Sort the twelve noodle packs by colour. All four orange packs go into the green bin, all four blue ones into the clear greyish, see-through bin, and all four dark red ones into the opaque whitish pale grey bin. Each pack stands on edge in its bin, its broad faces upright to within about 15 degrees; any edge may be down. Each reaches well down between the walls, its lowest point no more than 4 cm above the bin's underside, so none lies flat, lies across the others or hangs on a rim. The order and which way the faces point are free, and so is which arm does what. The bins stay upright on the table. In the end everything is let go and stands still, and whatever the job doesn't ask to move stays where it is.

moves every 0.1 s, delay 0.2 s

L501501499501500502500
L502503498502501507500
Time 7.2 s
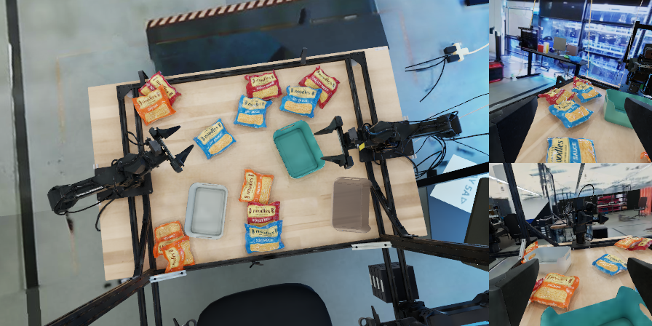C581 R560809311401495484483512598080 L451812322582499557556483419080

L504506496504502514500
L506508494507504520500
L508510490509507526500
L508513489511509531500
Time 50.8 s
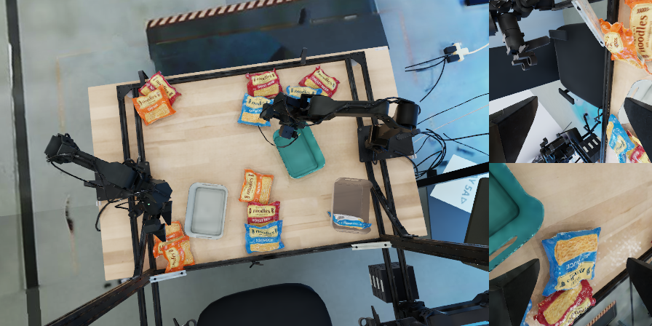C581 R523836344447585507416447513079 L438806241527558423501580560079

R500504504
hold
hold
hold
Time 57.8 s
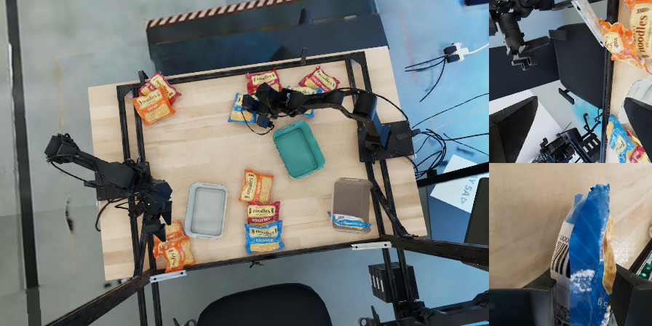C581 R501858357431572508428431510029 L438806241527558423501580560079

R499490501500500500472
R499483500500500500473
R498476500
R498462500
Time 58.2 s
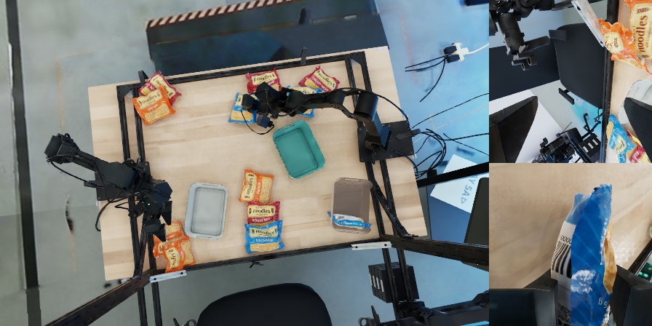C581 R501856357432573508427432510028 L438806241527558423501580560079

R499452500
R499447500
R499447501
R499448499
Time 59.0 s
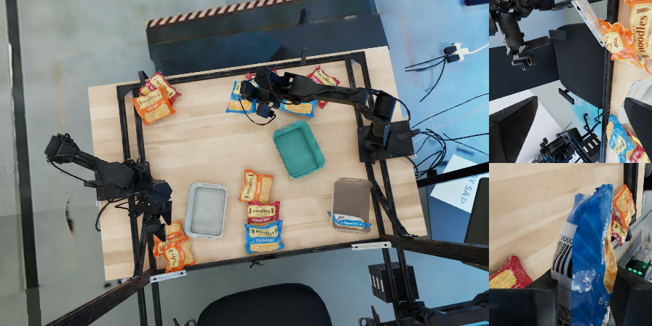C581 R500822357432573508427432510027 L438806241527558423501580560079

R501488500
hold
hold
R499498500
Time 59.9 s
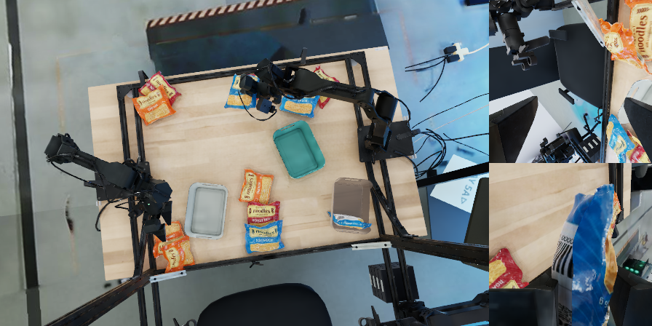C581 R500811358432573508428432510027 L438806241527558423501580560079

hold
R501500496500499500490
R502503482500496498490
R505505464501492495490
R510509447502487492490
R517512433503483490490
R526513423503480488490
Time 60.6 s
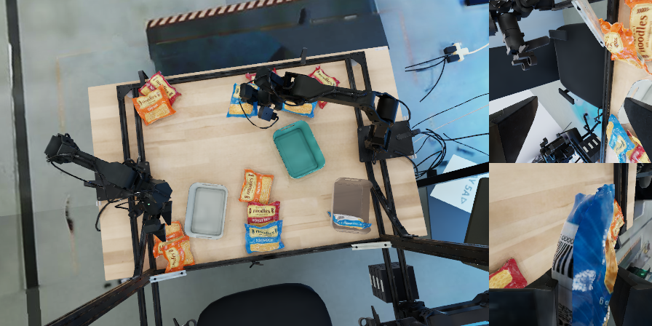C581 R501813348435576503424435504027 L438806241527558423501580560079

R535514417505476487490
R546514417507474486490
R558514419508472486490
R568513424510469485490
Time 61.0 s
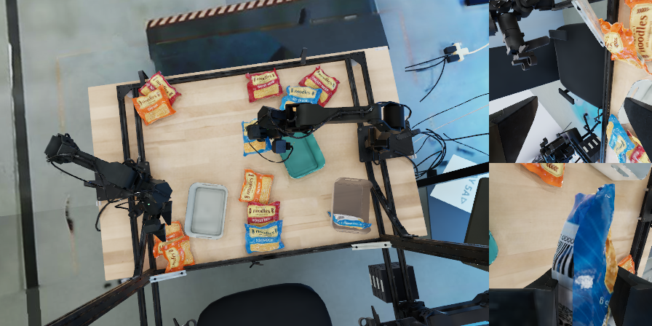C581 R513818317449586490418449476027 L438806241527558423501580560079

R576513434511468485490
R582512446513467487490
R584511460514467488490
R582509472514467489490
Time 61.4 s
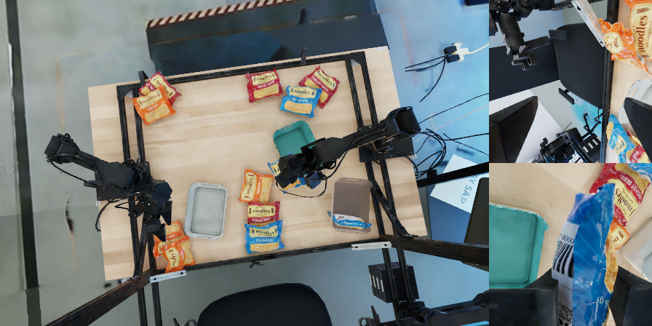C581 R541822288474595486429471436027 L438806241527558423501580560079

R578507485514469490490
R571505495514470492490
R563503504513472493490
R553502510513475494490
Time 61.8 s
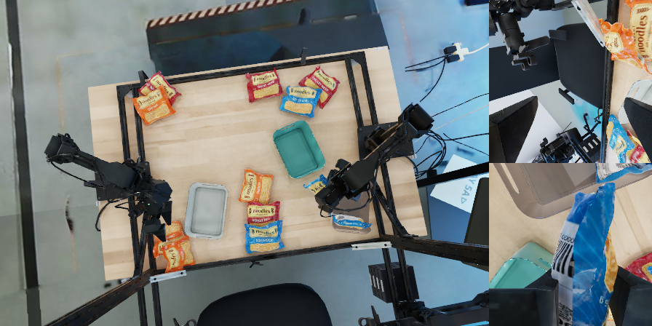C581 R574825278492600497462494408027 L438806241527558423501580560079

R543501512511478496490
R533500511509482497490
R523500510506487498490
R512500507504492499490
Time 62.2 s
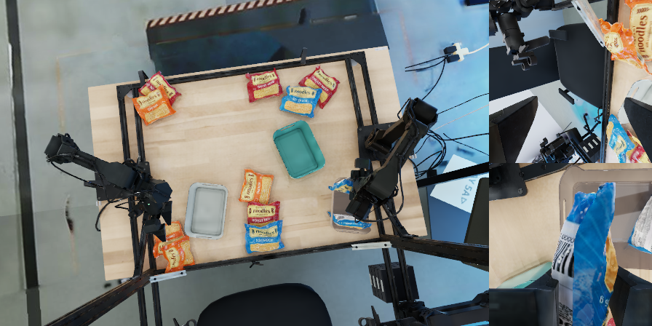C581 R594825282498599511495511401027 L438806241527558423501580560079

R504500503501497500490
hold
hold
hold
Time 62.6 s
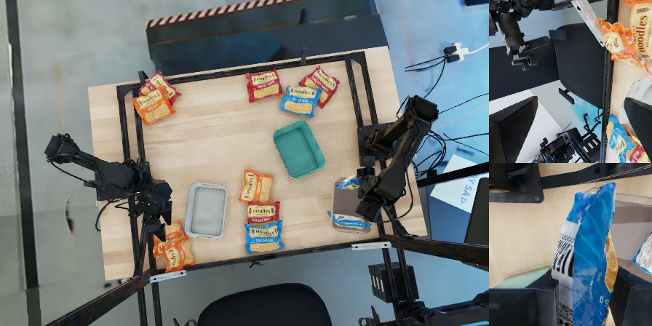C581 R598825284498599516505516401027 L438806241527558423501580560079

hold
R500509497503500500490
R499518492505499501490
R499526494505499501490
R499529497504499501490
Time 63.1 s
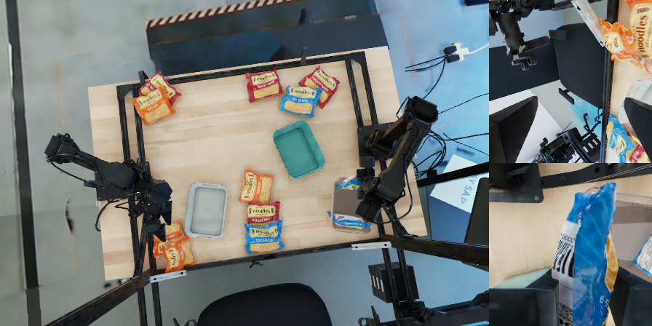C581 R598827283498598518505518402027 L438806241527558423501580560079

R499528500505500500490
R500526500505500500490
R500524501505500500490
R500523502504500500490
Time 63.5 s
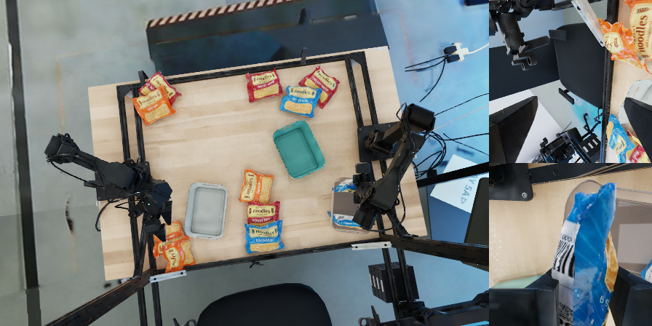C581 R598838282497597524506524403027 L438806241527558423501580560079

R500519504503500500490
R501516505503500500490
R501514504
R500513502
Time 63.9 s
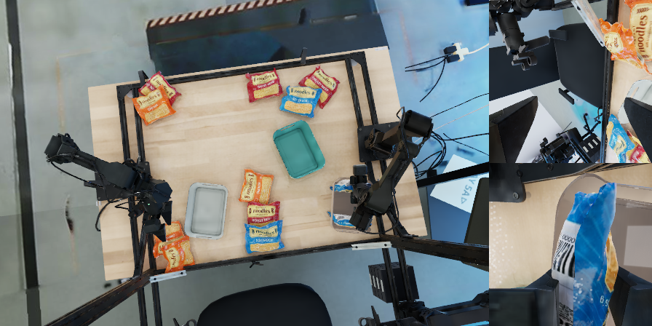C581 R598846283497596529506529404027 L438806241527558423501580560079

R500508502
R500503501
R500500500500500499518
R500500500500501499518
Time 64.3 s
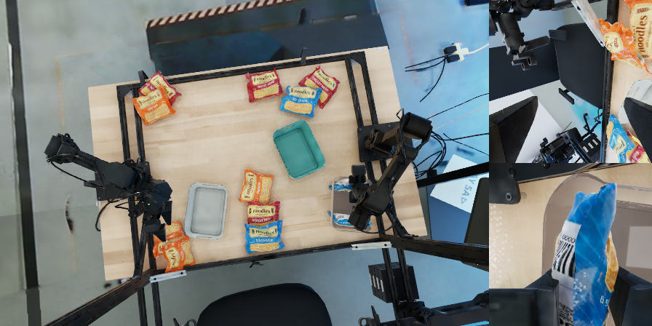C581 R598850284497595530506530405027 L438806241527558423501580560079

R500499499501500500515
R500498498
R500493497
R500488496
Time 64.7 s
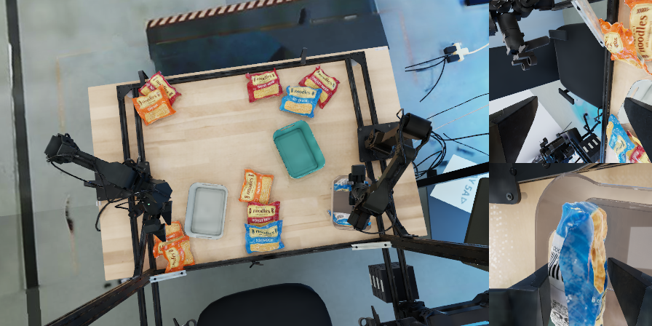C581 R598850284497595531506531405043 L438806241527558423501580560079

R500500500
R500500500
hold
R500497499
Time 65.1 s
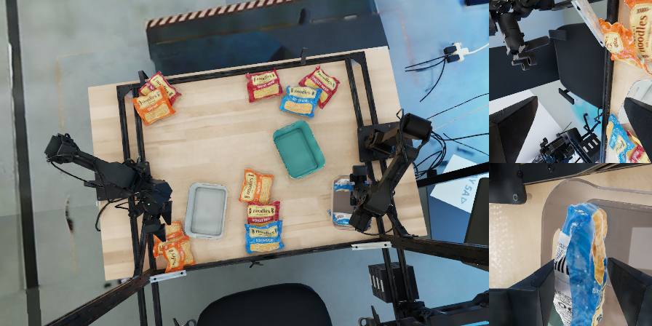C581 R598848284497595531506531405043 L438806241527558423501580560079

hold
R500492497500500500505
R501485494500500500505
R501482495500500500505
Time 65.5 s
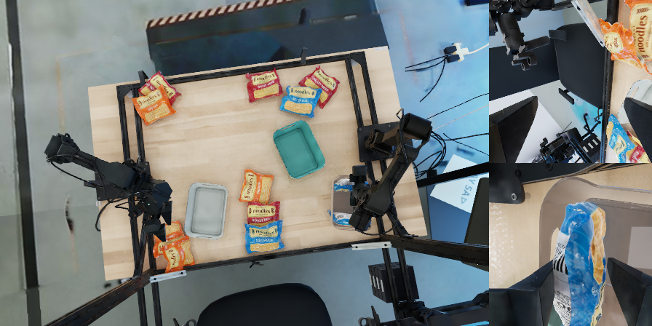C581 R598847283497595531506531405044 L438806241527558423501580560079

R501483497
R499473498499500500531
R500464499500500500530
R500475500500500500519
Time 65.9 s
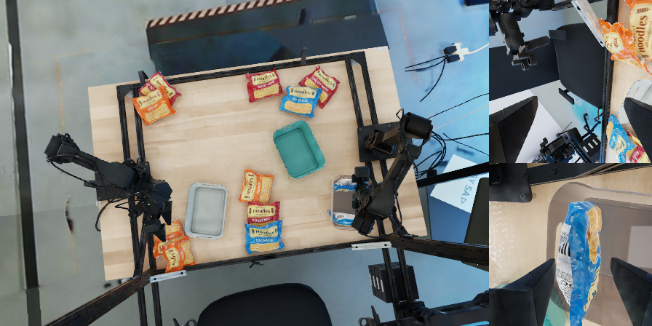C581 R598840281497595531506531405055 L438806241527558423501580560079

R500492500
hold
hold
hold
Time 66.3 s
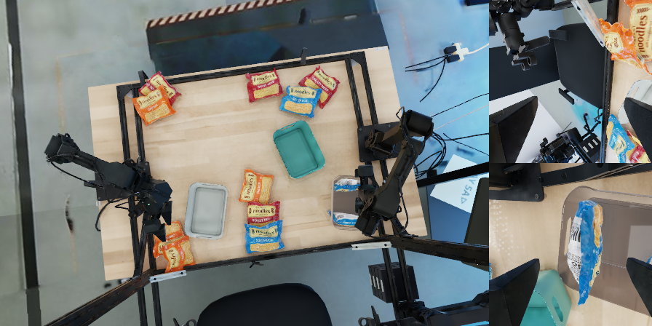C581 R598832281497595531506531405079 L438806241527558423501580560079

hold
R496501498499504501500
R484501491495512505500
R469502484491523511500
R455502479488532515500
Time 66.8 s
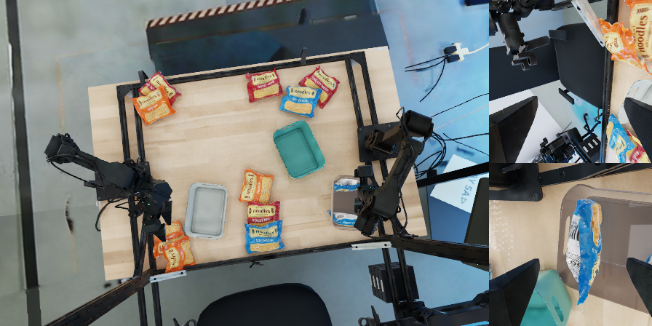C581 R597833281497595530502530405079 L438806241527558423501580560079

R445500479486537517500
R440499484485538517500
R442497489486535516500
R452497494489529513500
